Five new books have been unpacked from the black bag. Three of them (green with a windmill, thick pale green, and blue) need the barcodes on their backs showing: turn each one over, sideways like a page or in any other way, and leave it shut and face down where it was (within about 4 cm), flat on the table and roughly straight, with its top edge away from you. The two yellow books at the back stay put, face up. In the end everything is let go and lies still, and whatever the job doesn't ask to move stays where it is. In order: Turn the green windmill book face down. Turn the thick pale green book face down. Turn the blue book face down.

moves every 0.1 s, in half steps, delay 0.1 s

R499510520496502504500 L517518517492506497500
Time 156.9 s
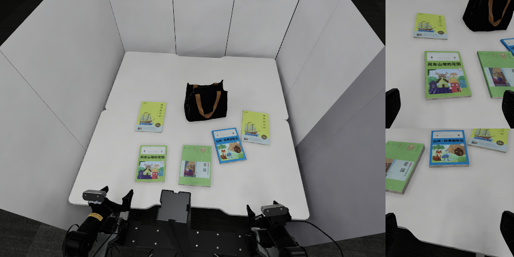C556 R568712302489559580599500514100 L432704314523549584597484483100

R499518542492506507500 L534536534483514493500
R497520548493506509500 L539540537481514491500
R498520554495508508500 L543542543481516489500
R498522558495510510500 L547544549479518489500
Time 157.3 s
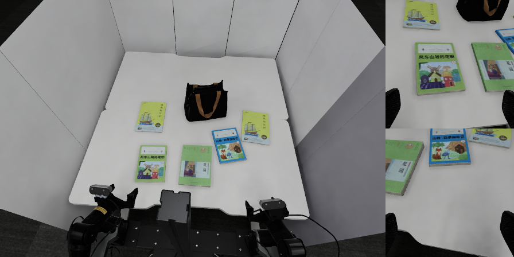C556 R568714307488562578599503513100 L436709318529555578596480478100

R498520552495508510500 L541538543481514489500
R498522560493510511494 L541536541483514489491
R497528570491510513494 L541538543481514489491
R496526566493510511500 L535536540483512491500
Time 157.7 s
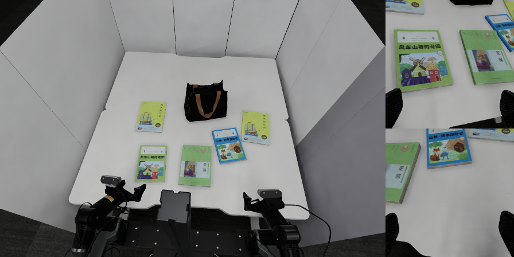C556 R567718316488565575599509508096 L443716324539562568592472473094

R485526567493506513488 L525532538487508493494
R473528570493500513488 L515528539487502493494
R467530574491498513494 L511530541487500493500
R474522556495498508500 L506522532492498495500
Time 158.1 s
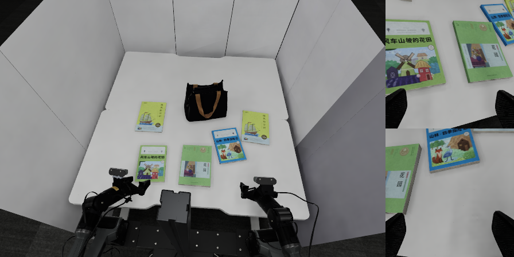C556 R564723327485569571598518504083 L447721330545566560589466471086

R468520554495496508484 L502524532492498495494
R460518561495496510484 L500526536489498493494
R453520571493496513493 L501532542487498493500
R464512557497496510500 L500524532490498495500
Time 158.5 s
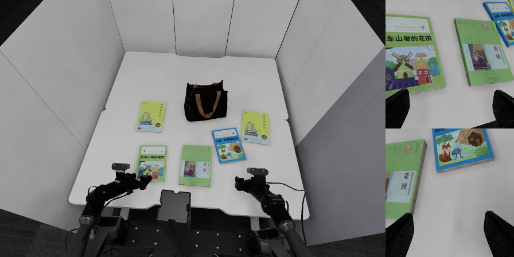C556 R558729336479573565597524504067 L448725336547568556588461474081

R460512555497496508483 L498522534492496495494
R452518557493494509483 L497522538489496493494
R444518564493494509492 L495524544489496493500
R457514551496496506500 L494516536494498494500
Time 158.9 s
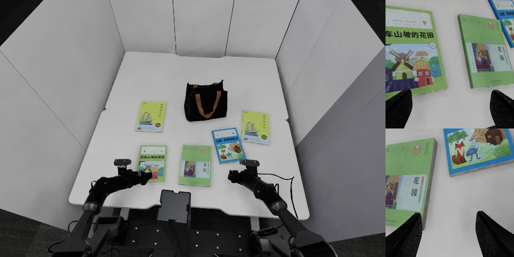C556 R549734345473577558595530505050 L448730341549571551587456478076

R455514547494498506483 L492516537494498494495
R447518550492496507483 L493520541491498493495
R438522554491496509492 L493524545489498491500
R451516543495496508500 L494518534493498492500
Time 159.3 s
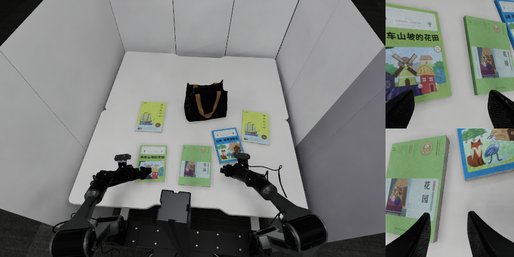C556 R541737353468579553594535505034 L446734348550572548586452482072

R449516540494496506486 L492518533493498492500
R441518542492496507486 L490520535491500493500
R431522547490494507493 L491524539489500491500
R448516536492496505500 L496518528491500491500
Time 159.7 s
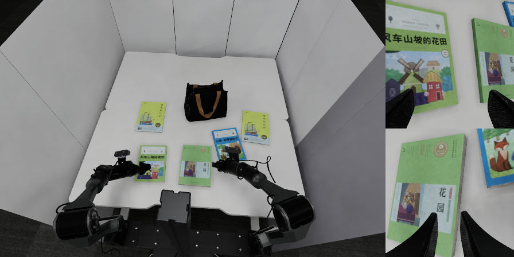C556 R531741360464580548592539505020 L444738353551573545585449486072

R444518528490496507489 L494518528491500491494
R436522526488496507489 L492518531491500489494
R424526529486496507495 L488522537491500489500
R441520520488496505500 L492516527493500490500
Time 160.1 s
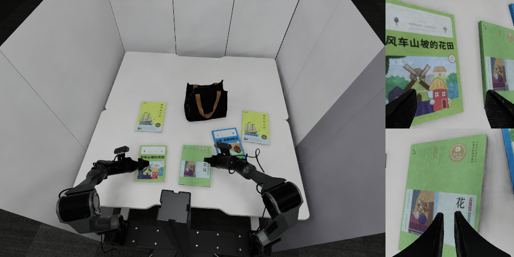C556 R521744365460581543590543504008 L441742358554573542583445490066

R441518518488496505500 L490516527493500490500
R433522519488494505500 L488518529491500489500
R421524521486492505500 L484522533489500487500
R441520514488494503500 L490516525493502488500
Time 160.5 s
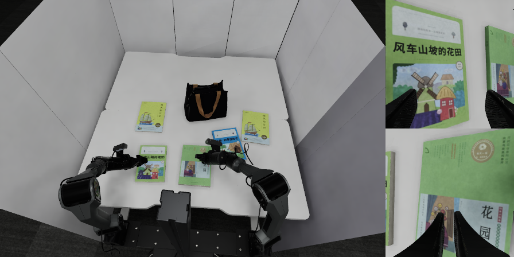C556 R512748368457582538589546503008 L439744363556573540581442493066

R441518510488494503492 L490518523493502490500
R433520511488494503492 L486520525493502488500
R421524511486494503500 L482522529491502489500
R440518506490494503500 L487516521493502490500
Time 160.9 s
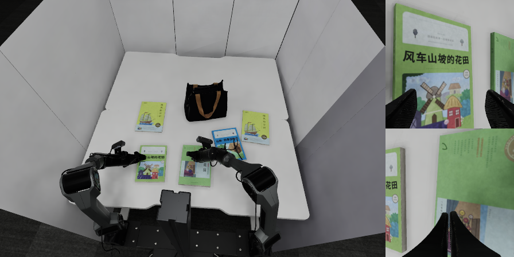C556 R500751371454583532588548501000 L436748368559572538578438496066

R440518504488494503500 L485518519493502490500
R432520505488494503500 L481520521491502489500
R422522505488494503500 L478522524489500487500
R438518500490494501500 L485516517491500489500
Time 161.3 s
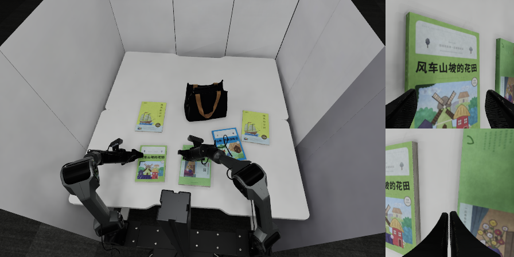C556 R489754373451583525586551500000 L432751372561571536576435498066

R448516500490494501500 L494510506493500490500
R456512499492496499500 L502504500496502494500
R460510499492496501500 L506502498
R466510496494496498500 L506500498
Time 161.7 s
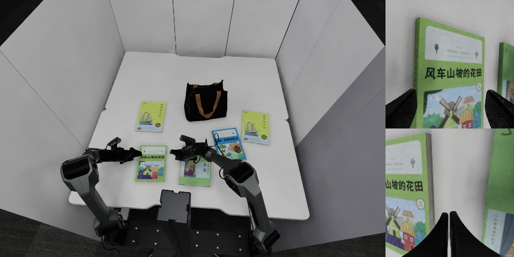C556 R479757373450584520586552498000 L430753374563570534575433500066

R472510496496496498500 L506500498
R478508497 L506500498
R480506497496496498500 L506500498
R482504497 L504500498
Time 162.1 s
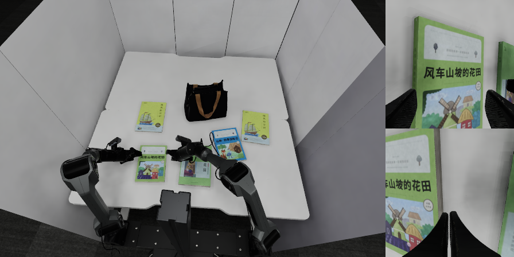C556 R475759373449584518586552498000 L430753374563570534574433500066

R484504497
R484504497498496500500
R488504499
R492502499
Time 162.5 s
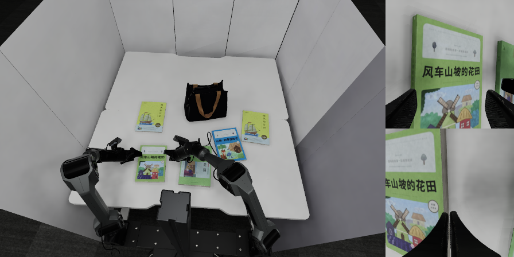C556 R472760373449585516585552498000 L430753374564569533573432500066

R496500498
R498498498
hold
hold
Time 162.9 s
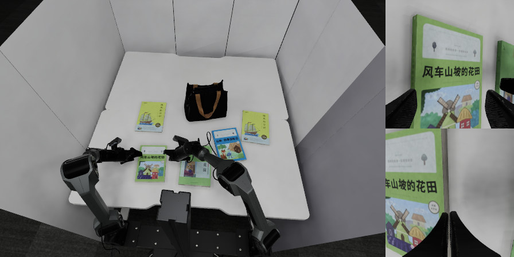C556 R472760373449585515585552498000 L430753374564569533573432500066

hold
hold
hold
hold
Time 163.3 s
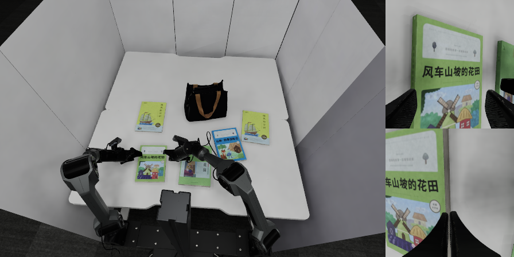C556 R472759373449585515585552498000 L430753374564569533573432500066

hold
R494522498 L500530498
R488544497 L502558496
R490556499 L502570496
R492556503 L500568496
R490542507 L502548498
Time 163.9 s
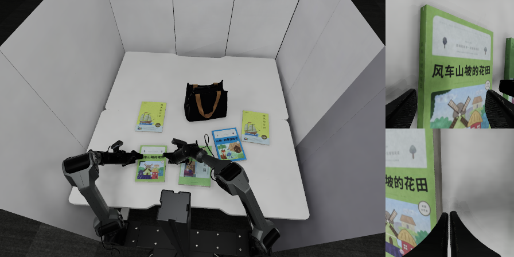C556 R471768371450585513586551500000 L431762373565569532572431501066

R490532505 L506532500
R478518503 L518520499
R470514502 L530520494
R472514498 L539518487498504498500
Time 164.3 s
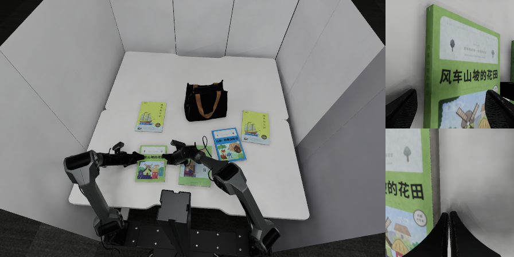C556 R467770373448584515585552500000 L433764375565567535572431500066

R482512493 L541516481496508494500
R483512489500502502500 L545516477495512490500
R483512489 L544516475493512490500
R481512487 L550514473493512488500
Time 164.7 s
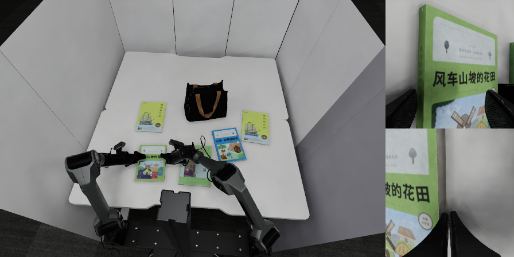C556 R467770373449585515586552500000 L433764375565567536572431499066

R479512487 L556514470493514486500
R477510486 L560514468491516485500
R473510486 L566512465491518483500
R471510484500500504500 L572512463491518481500
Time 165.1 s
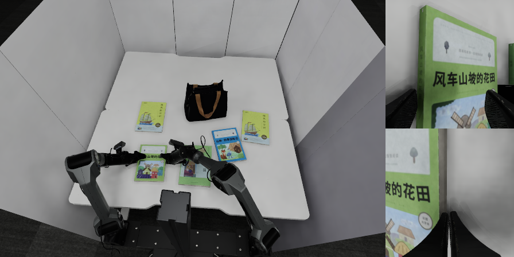C556 R467770373449585515586552500000 L433764376565566537572430497066

R469510484 L576512461489520481500
R469510484 L573512459489520481500
R469508482 L571510459489518483500
R469508482 L571510457489518483500
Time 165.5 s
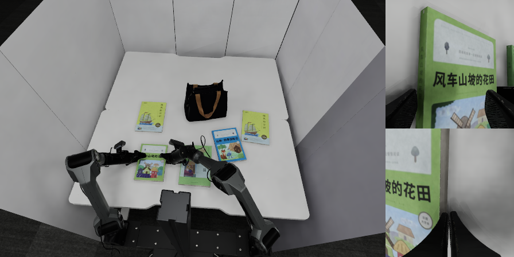C556 R467770373449585515586551500000 L433764377566565538571430496066

R469510482 L571510455487518483500
R469510482 L571512455487518483500
R469510482 L571510455487518483500
R469510482 L571510455487518483500
R469508482 L571512455487518483500
R469510482 L576482465487522481491
R469510482 L580454475487524479491
R469510482 L584444474484524475495
R469510482 L582428468487526485474
